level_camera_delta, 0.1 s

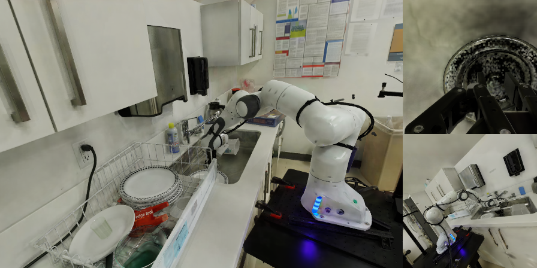R 15 754 1244, -2 99 10, -48 8 -87, 29. Camera 597, -3 37 93, 100 8 0

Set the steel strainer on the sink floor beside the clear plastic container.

R500503498499502498501
